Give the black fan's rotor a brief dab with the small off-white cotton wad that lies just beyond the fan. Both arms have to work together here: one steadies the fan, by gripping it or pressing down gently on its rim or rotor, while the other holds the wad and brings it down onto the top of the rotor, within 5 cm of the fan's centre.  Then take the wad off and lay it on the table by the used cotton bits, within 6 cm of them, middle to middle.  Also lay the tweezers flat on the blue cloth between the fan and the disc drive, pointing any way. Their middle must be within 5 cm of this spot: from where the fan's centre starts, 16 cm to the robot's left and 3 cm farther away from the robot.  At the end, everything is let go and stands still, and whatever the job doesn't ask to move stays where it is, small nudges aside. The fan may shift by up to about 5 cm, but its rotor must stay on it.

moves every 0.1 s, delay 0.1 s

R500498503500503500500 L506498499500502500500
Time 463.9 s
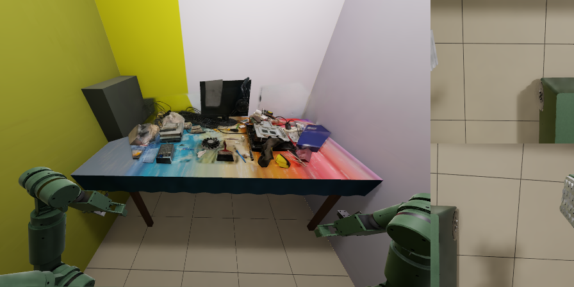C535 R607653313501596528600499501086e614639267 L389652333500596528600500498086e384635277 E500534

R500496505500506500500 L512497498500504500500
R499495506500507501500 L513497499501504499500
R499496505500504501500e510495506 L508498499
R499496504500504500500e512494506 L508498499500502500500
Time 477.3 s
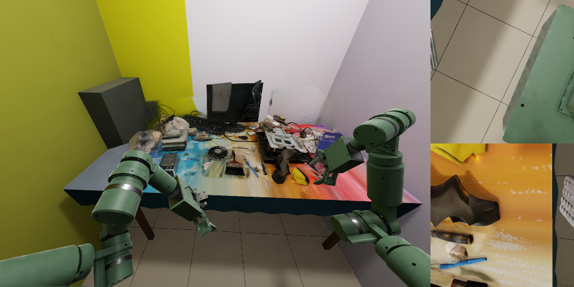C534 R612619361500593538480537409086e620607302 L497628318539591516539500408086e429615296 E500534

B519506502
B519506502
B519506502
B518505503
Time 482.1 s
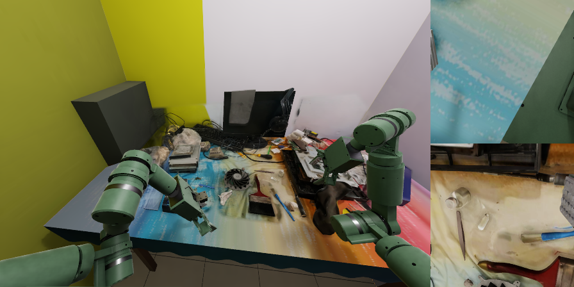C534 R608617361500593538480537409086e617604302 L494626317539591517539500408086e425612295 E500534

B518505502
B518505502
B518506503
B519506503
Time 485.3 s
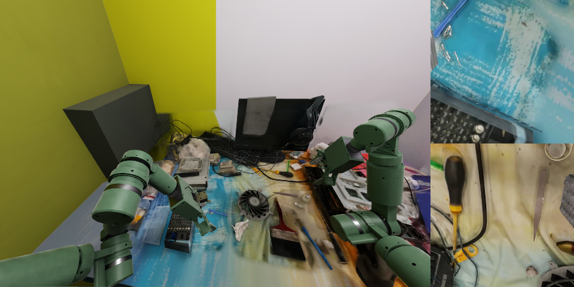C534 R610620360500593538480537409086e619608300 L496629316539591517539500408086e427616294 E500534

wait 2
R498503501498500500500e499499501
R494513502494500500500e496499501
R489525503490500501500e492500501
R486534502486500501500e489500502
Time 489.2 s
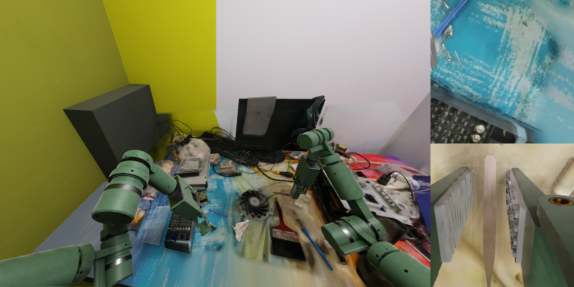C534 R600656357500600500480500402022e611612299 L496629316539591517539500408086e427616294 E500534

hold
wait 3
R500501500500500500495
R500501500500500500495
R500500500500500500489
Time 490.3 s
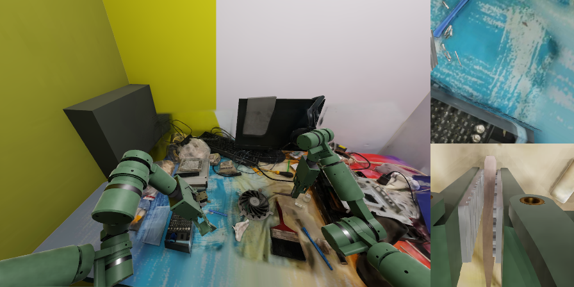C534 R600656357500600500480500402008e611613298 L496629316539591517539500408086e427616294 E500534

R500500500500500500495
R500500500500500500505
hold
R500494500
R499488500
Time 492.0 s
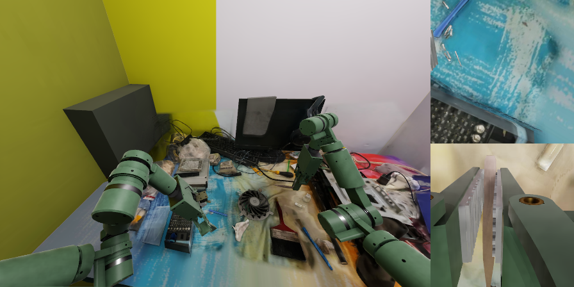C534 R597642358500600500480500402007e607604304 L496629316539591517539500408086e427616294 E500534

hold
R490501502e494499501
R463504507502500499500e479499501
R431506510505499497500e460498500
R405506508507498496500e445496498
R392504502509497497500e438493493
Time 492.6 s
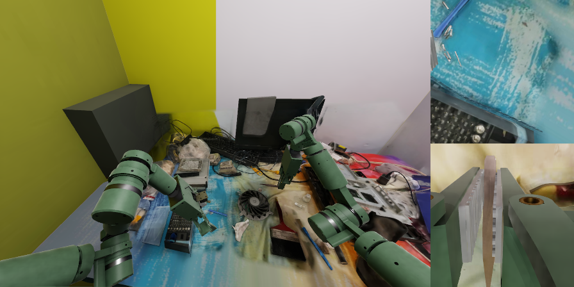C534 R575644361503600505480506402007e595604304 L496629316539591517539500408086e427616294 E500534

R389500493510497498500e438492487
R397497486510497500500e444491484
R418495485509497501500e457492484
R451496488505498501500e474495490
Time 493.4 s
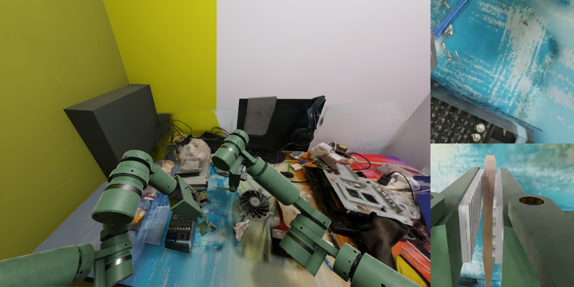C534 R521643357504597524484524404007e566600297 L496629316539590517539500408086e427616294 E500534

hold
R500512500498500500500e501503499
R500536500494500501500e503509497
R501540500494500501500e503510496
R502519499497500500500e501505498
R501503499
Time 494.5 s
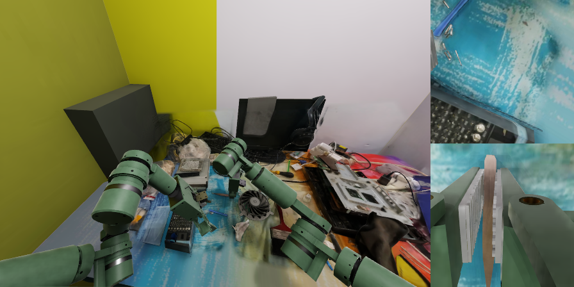C534 R521655357502599517484517403008e567603296 L496629316539590517539500408086e427616294 E500534

R500500500500500500510
hold
hold
hold
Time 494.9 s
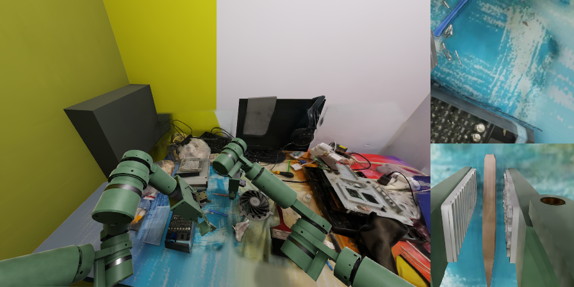C534 R521655357502599517484517403018e567603296 L496629316539590517539500408086e427616294 E500534

hold
R501494500501499500514
R501488500502498500514
R501486500503499501511
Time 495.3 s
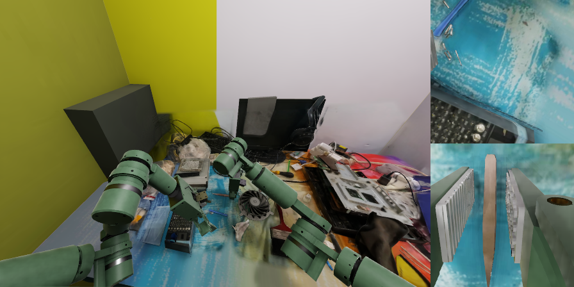C534 R521653357502598518486518403025e567603296 L496629316539590517539500408086e427616294 E500534

R501486500503499501500
R502487500502498500500
R501490500
R502490499502499501520
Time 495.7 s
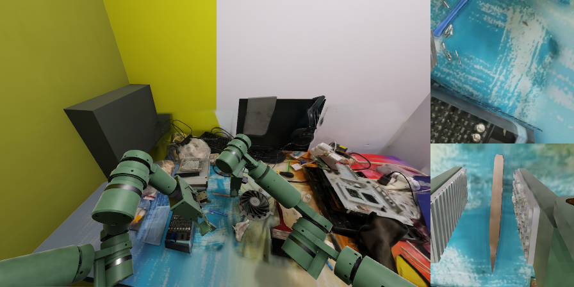C534 R522648357501598522488522403030e568603296 L496629316539590517539500408086e427616294 E500534

R504488498503498501520
R504488498502498500515
R504487499502498500500
R503491500
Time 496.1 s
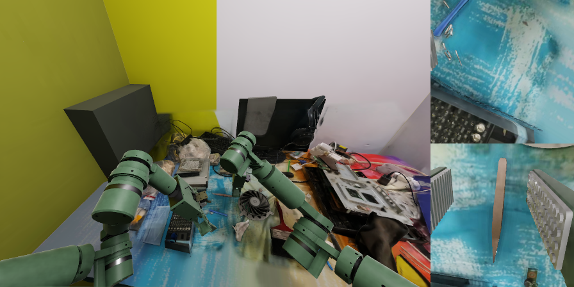C534 R523643356500597524490524404048e569603297 L496629316539590517539500408086e427616294 E500534

R501497500
hold
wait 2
R501500500500499500500e501501500
R504501501500497499500e503501501
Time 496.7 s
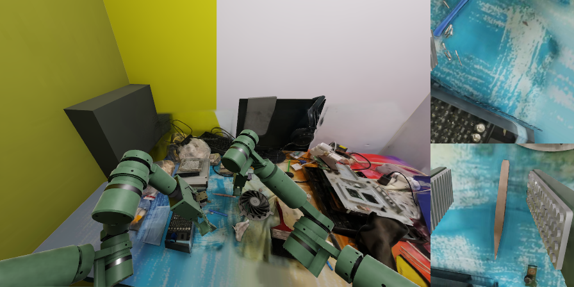C534 R524641356500597526491525404049e570603297 L496629316539590517539500408086e427616294 E500534

R508502503499494498500e505500502
R511503504498490497500e507500504
R514503504498488497500e510500504
R517503505498487497500e512501505
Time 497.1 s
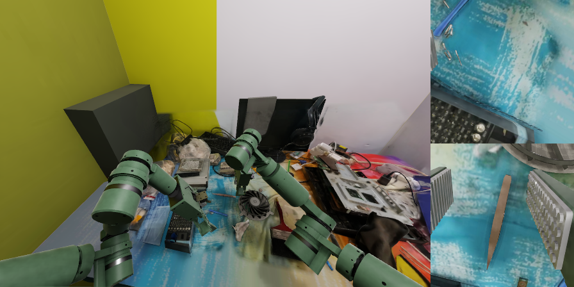C534 R528642357500597524504524403049e572603298 L496629316539590517539500408086e427616294 E500534

R519503506497485496500e513500505
R521503506497483496500e513500506
R522504506497482497500e516501505
R523504506497482497500e516500505
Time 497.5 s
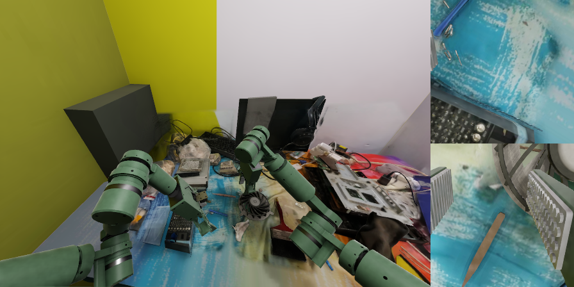C534 R536644359500598519529518406049e578603300 L496629316539590517539500408086e427616294 E500534

R524503507497481497500e517500505
R524502506497481497500e517499505
R523501505498481498500e516500504
R522501505498481498500e516500504
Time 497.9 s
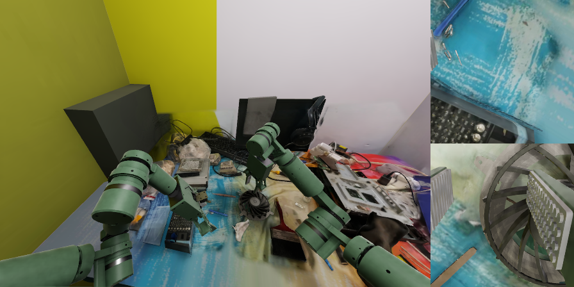C534 R546645362499599515557513419049e585603303 L496629316539590517539500408086e427616294 E500534

R521501504498483498500e515499504
R519501503498484499500e514499503
R517501503498486499500e513499502
R515500503499488499500e511499502
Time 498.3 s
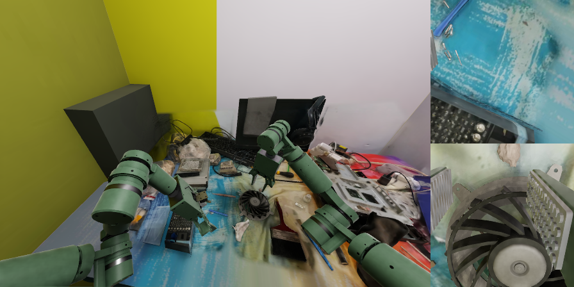C534 R555646363498599511576509436049e591603304 L496629316539590517539500408086e427616294 E500534

R512499502500490500500e509500501
R508499501500493500500e507500501
R505500500499496500500e504499501
R502500500e501500500
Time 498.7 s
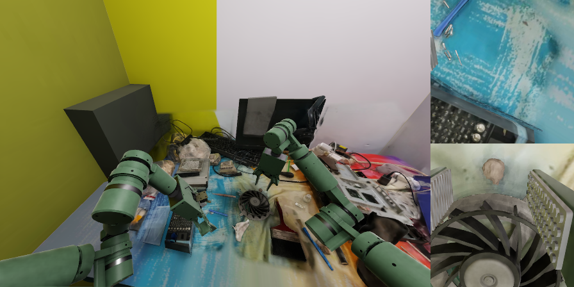C534 R559645364497599510584508447049e595602305 L496629316539590517539500408086e427616294 E500534

hold
hold
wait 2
L504500501e501498501
L514501504499501501500e503493504
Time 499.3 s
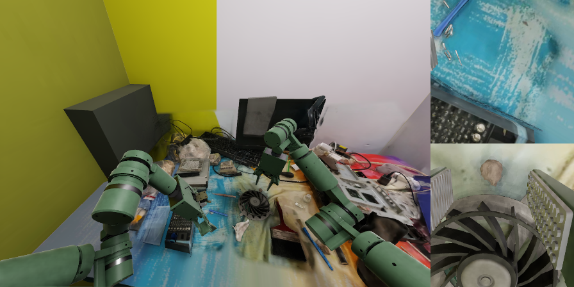C534 R559645364497599510585508447049e595602305 L496629316539590517539500408086e428615294 E500534

L525502508499502501500e505488507
L534503512500502500500e507484508
L539505515500502501500e508480509
L543508519e510476511
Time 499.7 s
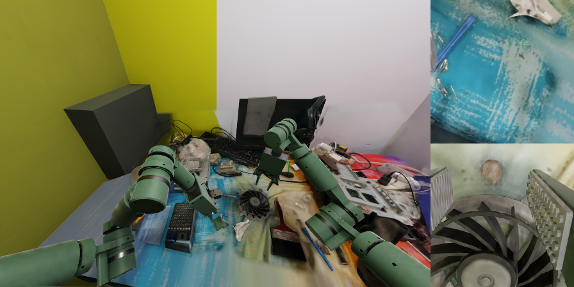C534 R559645364497599510585508447049e595602305 L509631320539591515536499407086e430610297 E500534

L541510522e510475510
L537511524e510475509
L533511526500499500500e510475507
L527510527500498500500e509477506
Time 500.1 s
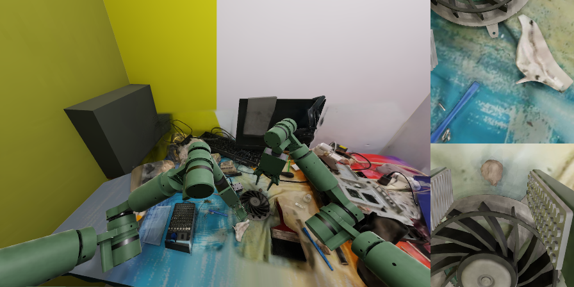C534 R559645364497599510585508447049e595602305 L527635330539591514536499407086e434600301 E500534

L520508525501498500500e507480504
L514506519501498500500e505486503
L507503511e503492502
L502501504e500497501
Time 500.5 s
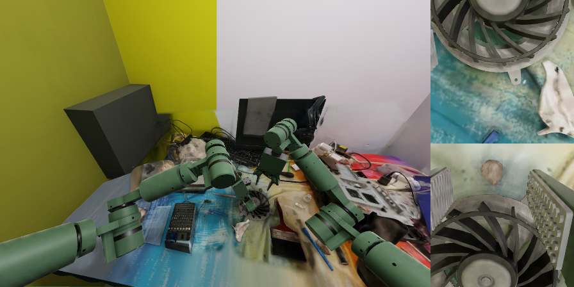C534 R559645364497599510585508447049e595602305 L535639339539591516539500408086e437592303 E500534

hold
hold
hold
hold
R500504501500500500487 L498504500500499500460
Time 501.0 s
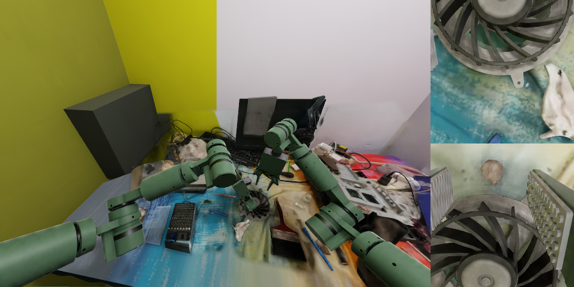C534 R559645364497599510585508447049e595602305 L535639340539591516539500408086e437591303 E500534

R500507501500500500487 L497507500500499500460
R500508500500500500490 L497508499500500500460
R500507501 L497508499500500500460e500514494
R500506501 L497507500500500500464e501515493
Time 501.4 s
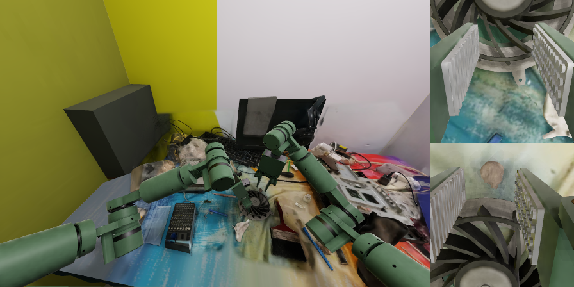C534 R559648364497599510585508447033e595604304 L534642340538591517539500408029e436594303 E500534

R501506500e495506496 L498506498500501499479
R501505500e494506496 L498505499
R498504500 L498505500
R499504500 L499504500
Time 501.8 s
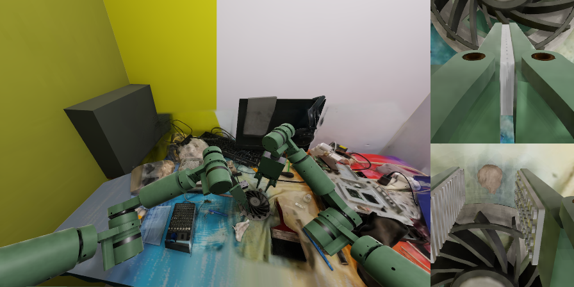C534 R560651364497599510585508447033e594606303 L533644339539591516539500408000e436598301 E500534

R500504500 L499504500e505507494
R500503501 L499504500e505508493
R500503501 L501504498
R500503500 L500503499
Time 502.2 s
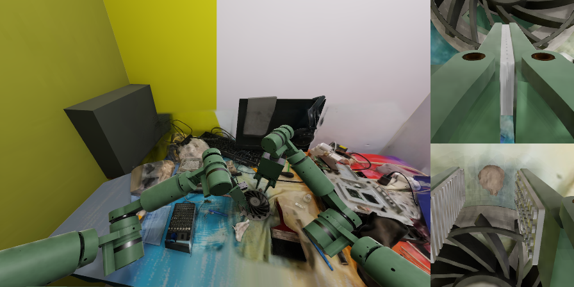C534 R559652364497599510585508447033e593606302 L533646339539591516539500408000e437601299 E500534

R501502500 L500503500
R501502500e494504497 L500503500
R500502500e493504497 L500503500
R498502500 L500502500
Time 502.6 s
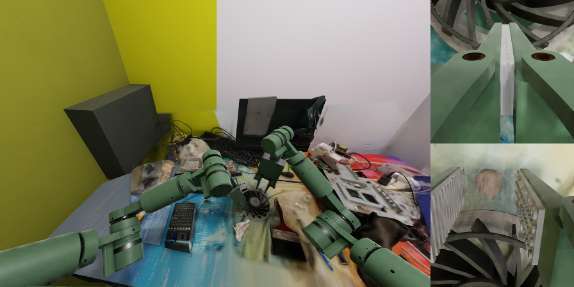C534 R560653365497599510585508447033e592607302 L533647339539590516539500408000e437601299 E500534

R500502500 L499502500e504504495
R500502500 L499502500e505505495
R500502500 L501503499
R500502500 L500503500
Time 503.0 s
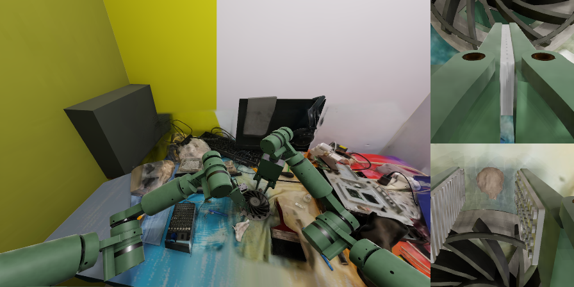C534 R559654365497599510585508447033e592608301 L533648339539591516539500408000e437603298 E500534

R500502500 L500502500
R500502500 L500502500
R500502501 L500502500
L500502499
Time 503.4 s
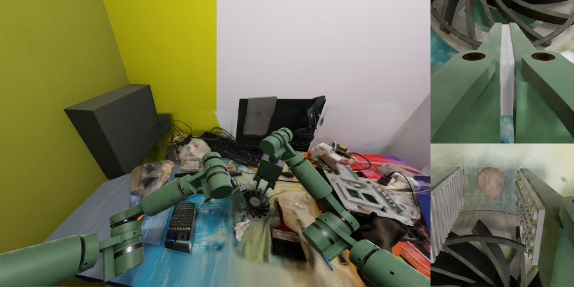C534 R559655365497599510585508447033e592608301 L533649339539590517539500408000e437603297 E500534

Re495502498
Re495502498
hold
hold
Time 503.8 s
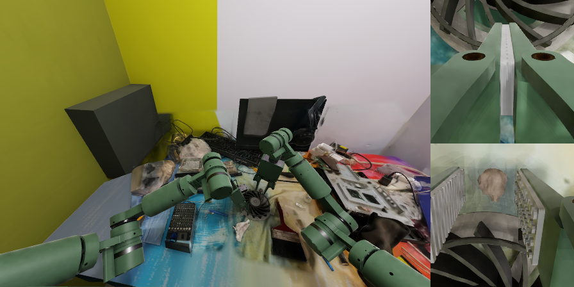C534 R559655365497599510585508447033e591609301 L533649339540590517539500408000e437604297 E500534

hold
hold
R500501500500500500493
R500501500500500500493
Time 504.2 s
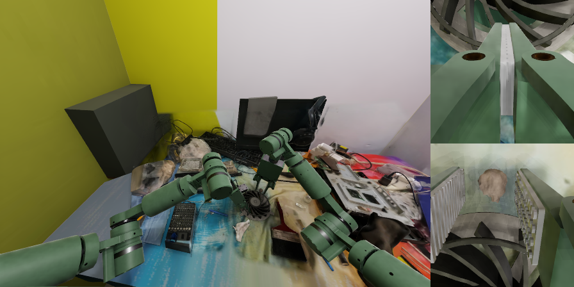C534 R559655365497599510585508447033e591609301 L533649339540590517539500408000e437604297 E500534

R500500500500500500485
R500500500500500500486
R500500500500500500490
hold
